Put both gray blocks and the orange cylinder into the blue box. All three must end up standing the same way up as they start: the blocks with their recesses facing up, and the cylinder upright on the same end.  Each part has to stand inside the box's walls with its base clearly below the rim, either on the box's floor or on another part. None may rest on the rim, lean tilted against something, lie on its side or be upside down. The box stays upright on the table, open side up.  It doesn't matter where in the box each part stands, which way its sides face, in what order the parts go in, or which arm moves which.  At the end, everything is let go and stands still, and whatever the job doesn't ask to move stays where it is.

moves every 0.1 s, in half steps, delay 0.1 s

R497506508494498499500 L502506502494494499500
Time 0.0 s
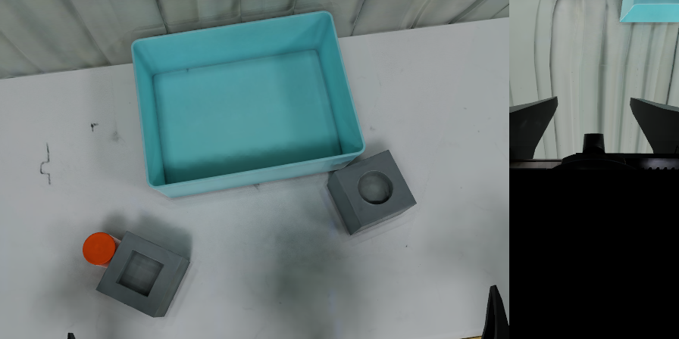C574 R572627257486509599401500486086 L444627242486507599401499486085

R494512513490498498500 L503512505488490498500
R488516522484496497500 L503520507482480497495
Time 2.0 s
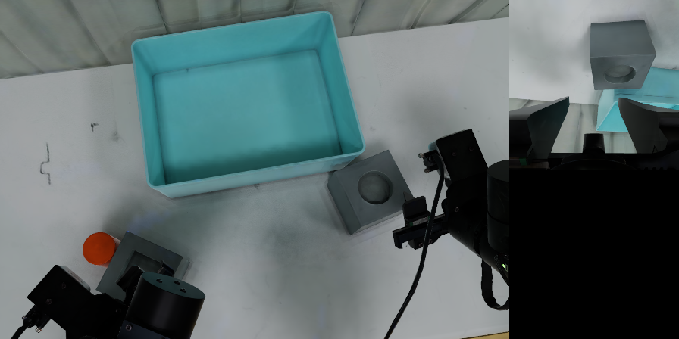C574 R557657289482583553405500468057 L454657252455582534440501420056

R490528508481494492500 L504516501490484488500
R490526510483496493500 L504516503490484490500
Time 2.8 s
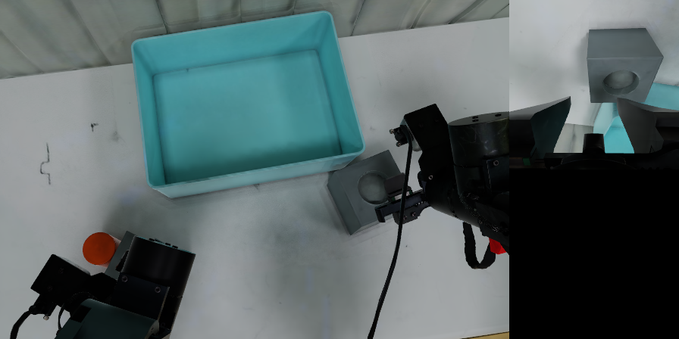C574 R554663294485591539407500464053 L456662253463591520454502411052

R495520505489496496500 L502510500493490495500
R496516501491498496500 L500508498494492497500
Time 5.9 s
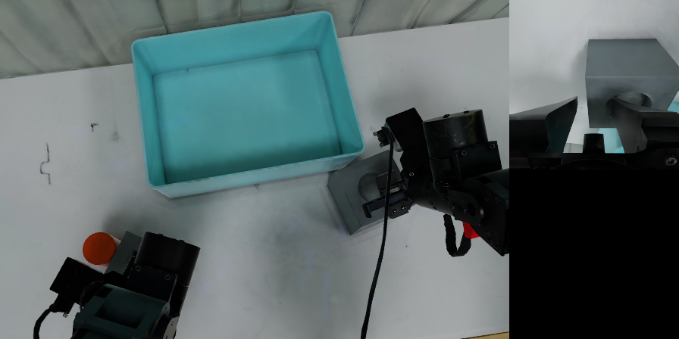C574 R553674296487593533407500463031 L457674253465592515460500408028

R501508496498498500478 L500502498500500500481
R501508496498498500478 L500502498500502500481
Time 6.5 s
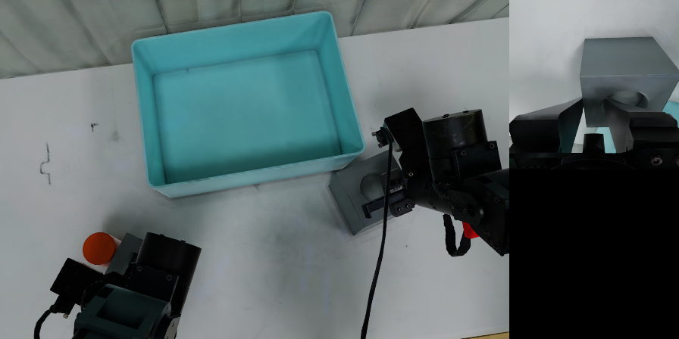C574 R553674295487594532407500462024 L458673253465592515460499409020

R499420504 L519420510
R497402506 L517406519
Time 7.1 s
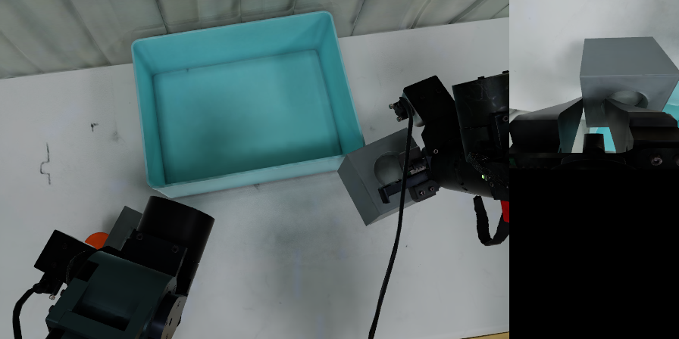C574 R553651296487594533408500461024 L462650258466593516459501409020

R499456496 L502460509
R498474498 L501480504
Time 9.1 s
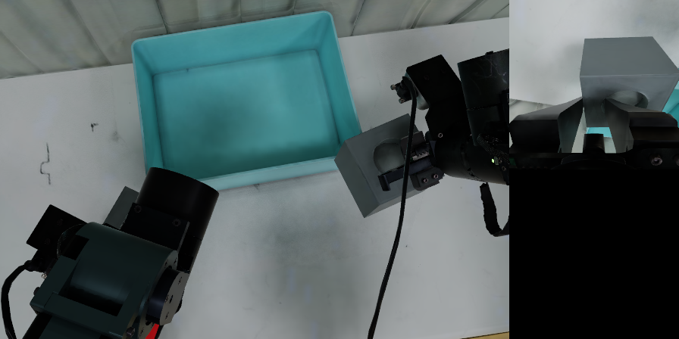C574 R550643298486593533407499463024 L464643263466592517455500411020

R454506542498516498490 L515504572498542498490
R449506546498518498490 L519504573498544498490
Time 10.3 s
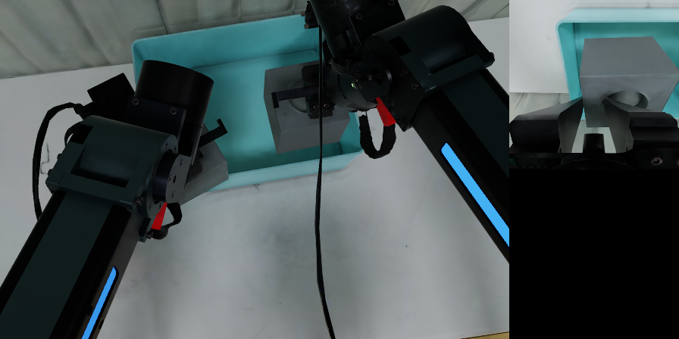C574 R525645318493593535401499484024 L470643294479592533413498451020

R499584508499506494490 L526508578499546496490
R505580505 L523534563497542495490
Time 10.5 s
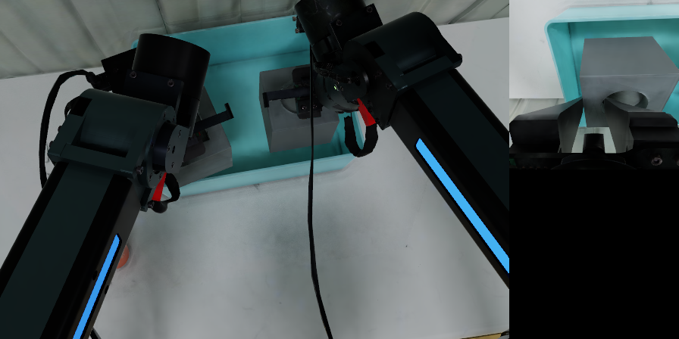C574 R523652319495594533401499486024 L471643302484592535407498462020

R504574509 L520560548497534495490
R504550511 L517556532497524495490
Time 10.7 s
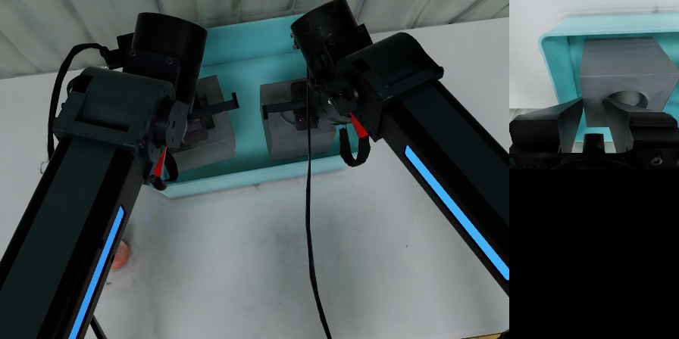C574 R523659318495594533401500486024 L472646307487592536404497473020

R504542509 L514558521501514494490
R507542507 L514564515503506492490
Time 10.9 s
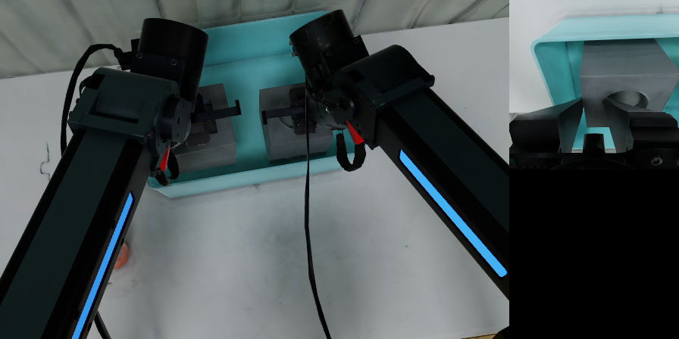C574 R523663318495594534401500486024 L473651308489593535402496479020

R507544505 L510574510503504492490
R508544503 L511580508501504492490
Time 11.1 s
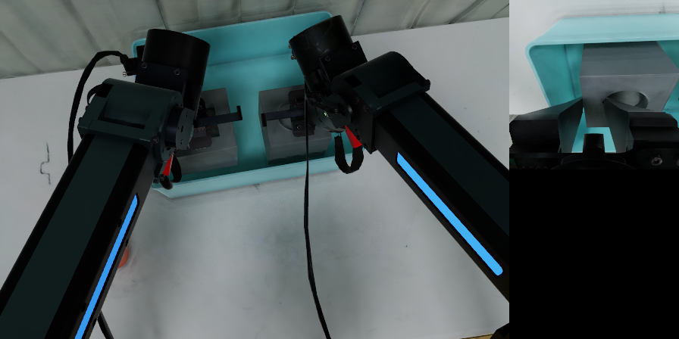C574 R523665319495594534401499486024 L473657309489593535402497480020

R507542505 L510584510501504492490
R507530505 L510556510503502492490
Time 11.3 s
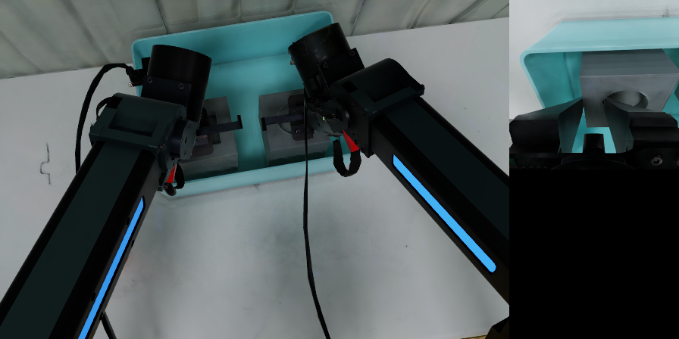C574 R523668319495594534401499486024 L473664309490593535402497480020

R509526504 L511540508503502492490
R509524504 L510534510503502492490
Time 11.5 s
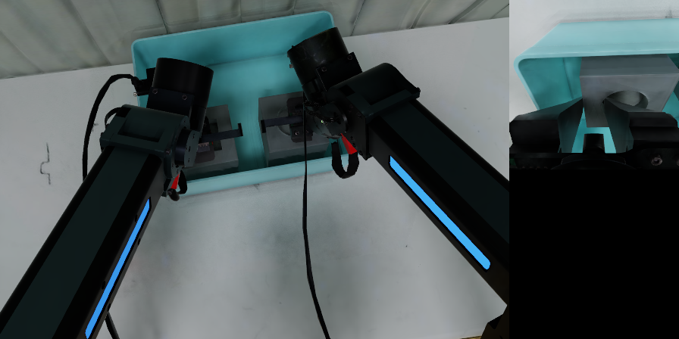C574 R523670319495594534401499486024 L473669309490593535402497480020

R509524504 L511532508501502494490
R509522504 L509530504499504494490
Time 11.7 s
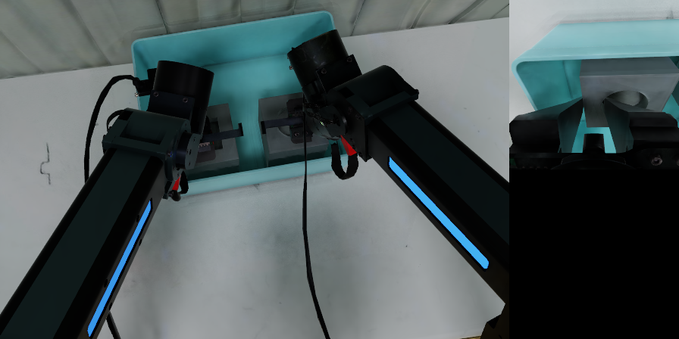C574 R523671319495594534401499486024 L473671309490593536402497480020

R510518502501500496515 L510518502499504494515
R509514504501500496515 L509512504501502494515
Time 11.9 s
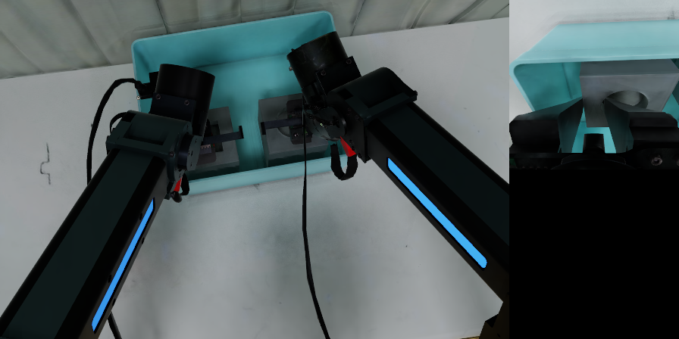C574 R523672319495594534401499486025 L473672309490593536402497480020

R509512504501500496513 L509510504501502494513
R510514500 L508512499499502494500
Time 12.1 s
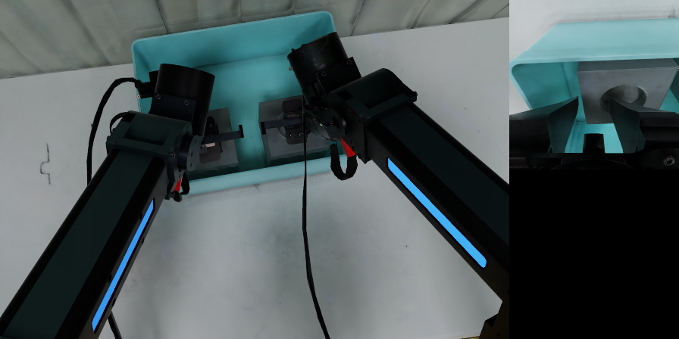C574 R523672319494593535401499486036 L473672310490593537402497480032

R510514500 L508512499499504494500
R511514498 L509512498499504494500
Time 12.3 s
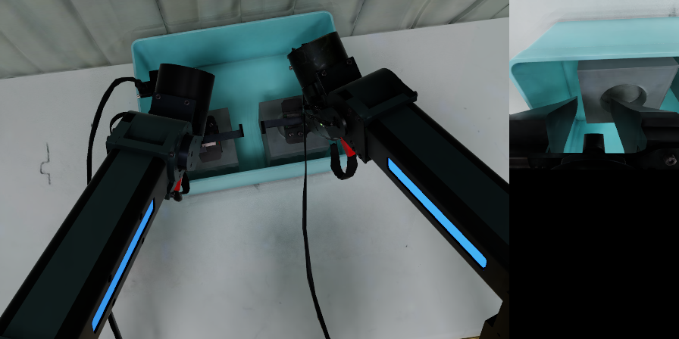C574 R523672319494593535401499486038 L473672310490592537402498480033

R511514498 L509512498499502494500
R511500498 L508496499497502493500
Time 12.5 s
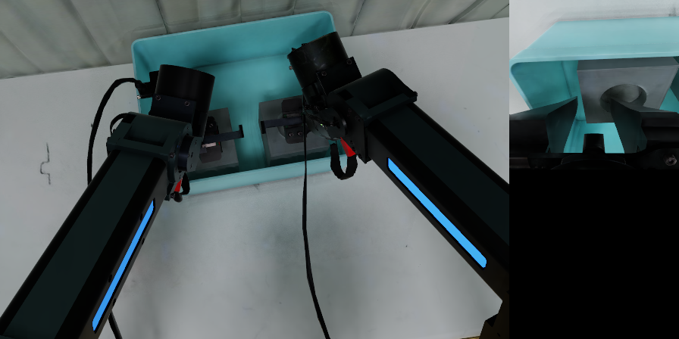C574 R523672319494593536401499486038 L473672310490592537402498480033

R511486498 L508482499499502494500
R511468494 L509464496499504494500
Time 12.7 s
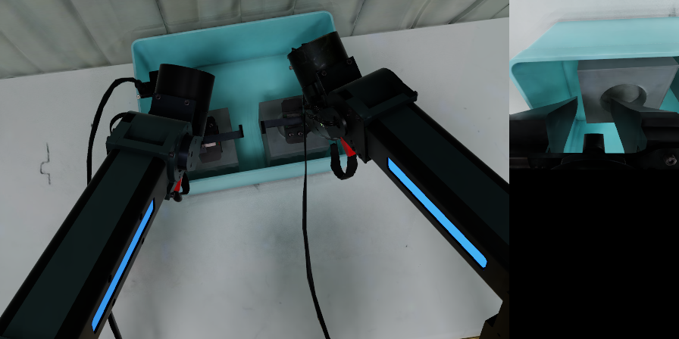C574 R523671319494593535401499486038 L473671310490592537402498480033

R512454492 L509456494497504493500
R512456488 L510456490497502495500
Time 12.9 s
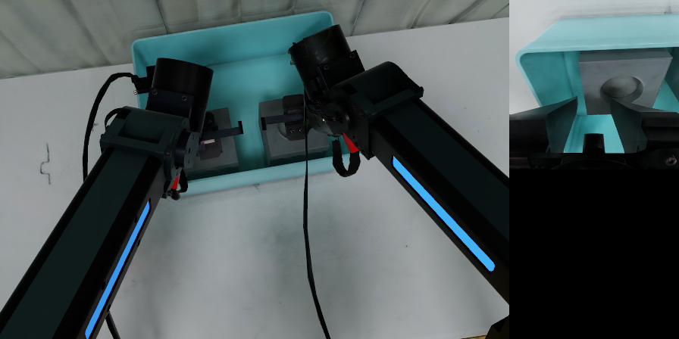C574 R523667319494593536401499486038 L473667310490592537402498480033

R511464486497500493500 L511462486497502495500
R511478486497500493500 L513476484497502495500
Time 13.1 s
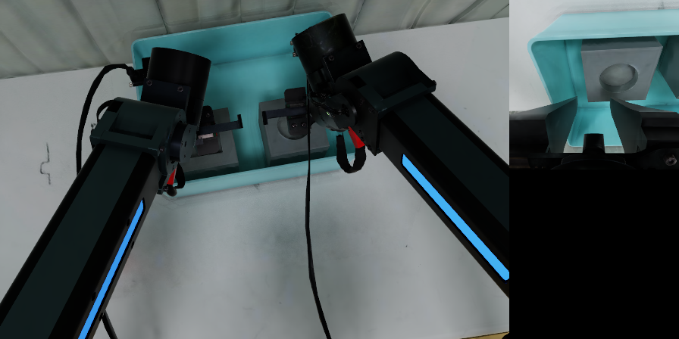C574 R523662319494593536401499486038 L473662309490592537402498480033

R511488486497500493500 L512484488497502495500
R510498492499502494500 L509496494
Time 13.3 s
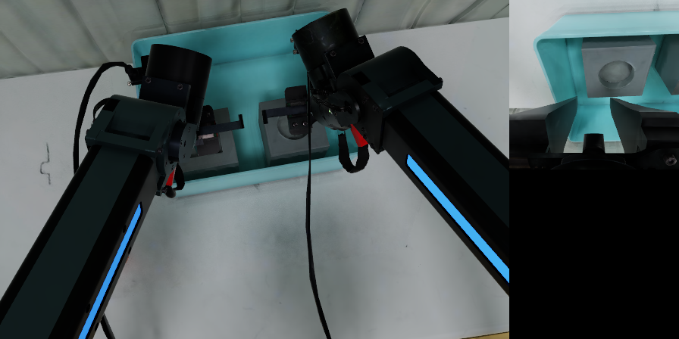C574 R523659318494593536401499486038 L474659308491592537402498480033

R509506494497502493500 L507504497
R511512496497502493500 L506508499
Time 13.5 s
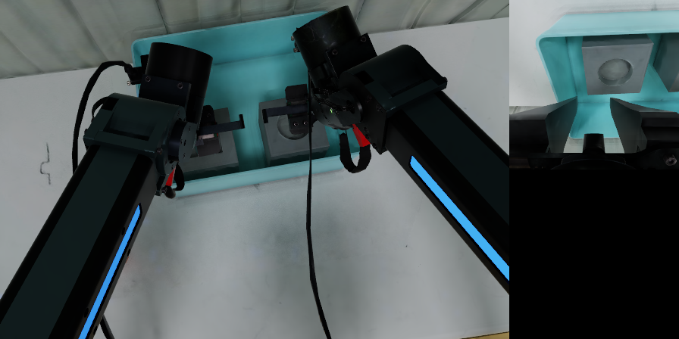C574 R523657317494593536401499486038 L474658308490593536402498480033

R511512498497502493500 L508508499
R511514498 L508506499
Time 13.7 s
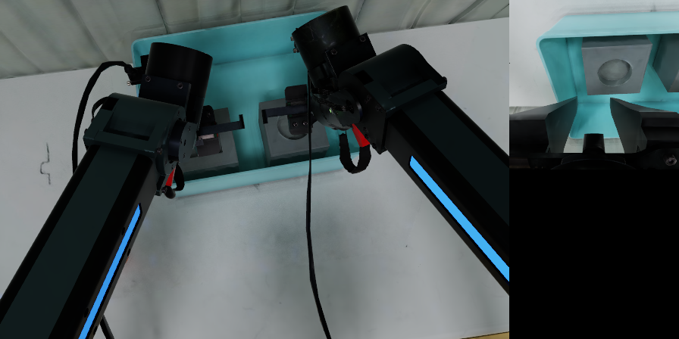C574 R523657317494593536401499486038 L474658307490593536402498480033

R511514498 L508506501
R511516498 L508506499
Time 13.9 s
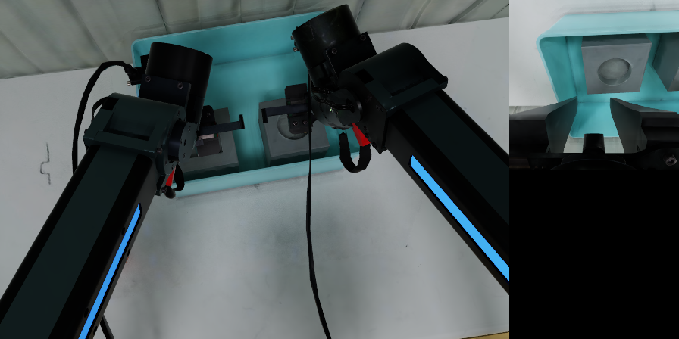C574 R523657317494593536401499486038 L474658308490593536402498480033

R511516498 L506508499
R511516498 L506508499
